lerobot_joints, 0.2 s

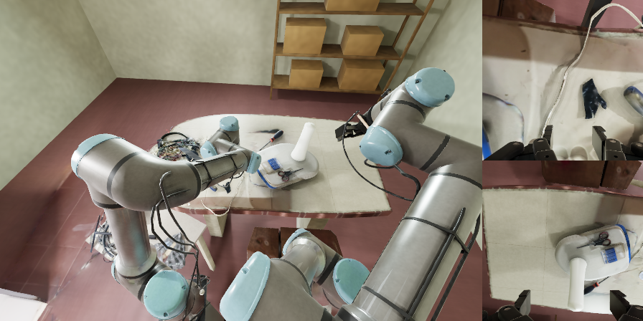R joints 44 -127 109 -94 -71 -41, 371 -334 442, 48 -2 -88, 2 100 -1, 88. L joints 56 -72 107 -125 -90 -35, 529 69 93, 0 0 -100, -1 100 0, 47. Camera -126 39 940, 65 -1 -76, -5 -100 -3
{"right_j1.pos": 44.4, "right_j2.pos": -127.1, "right_j3.pos": 109.4, "right_j4.pos": -94.4, "right_j5.pos": -70.9, "right_j6.pos": -40.7, "right_grip.pos": 100, "left_j1.pos": 55.7, "left_j2.pos": -72.1, "left_j3.pos": 107.1, "left_j4.pos": -124.9, "left_j5.pos": -90.1, "left_j6.pos": -34.7, "left_grip.pos": 54}

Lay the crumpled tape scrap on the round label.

{"right_j1.pos": 44.4, "right_j2.pos": -127.1, "right_j3.pos": 109.4, "right_j4.pos": -94.4, "right_j5.pos": -70.9, "right_j6.pos": -40.7, "right_grip.pos": 100, "left_j1.pos": 60.1, "left_j2.pos": -73.9, "left_j3.pos": 109.9, "left_j4.pos": -126.0, "left_j5.pos": -90.1, "left_j6.pos": -40.0, "left_grip.pos": 53}
